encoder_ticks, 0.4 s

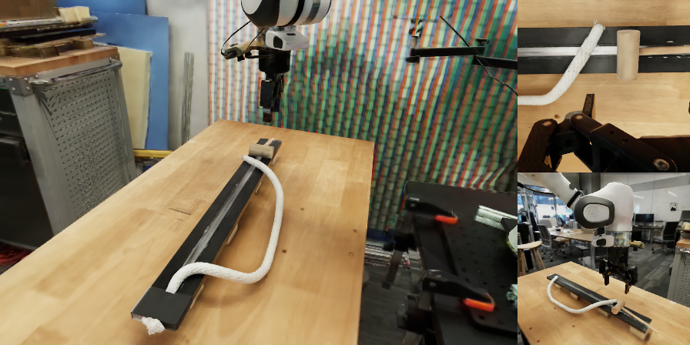R joints 20 32 -44 -112 29 132 137, 571 -218 173, -1 1 -100, 6 -100 -1, 83. Camera 358 583 447, 25 -85 -46, -95 -31 4
2279,2407,1548,773,2380,3548,3612,83

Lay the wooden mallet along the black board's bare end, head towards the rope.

done
